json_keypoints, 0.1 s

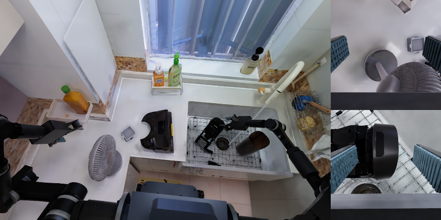R 606 -339 -74, 34 44 -83, 80 -60 0, 70. L 302 489 311, 31 -1 -95, 61 -76 21, 84. Camera 73 53 1082, 45 3 -89, 9 -100 1
{"right": {"points": [565.1, -392.0, 25.3, 569.6, -311.8, -74.6, 641.6, -366.2, -74.3]}, "left": {"points": [264.7, 490.5, 425.0, 333.7, 449.2, 321.7, 270.0, 529.0, 300.1]}}

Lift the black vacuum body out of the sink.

{"right": {"points": [568.0, -385.0, 12.8, 571.7, -303.5, -86.6, 645.2, -359.1, -86.7]}, "left": {"points": [264.9, 490.5, 425.1, 333.7, 449.2, 321.7, 270.0, 529.0, 300.1]}}
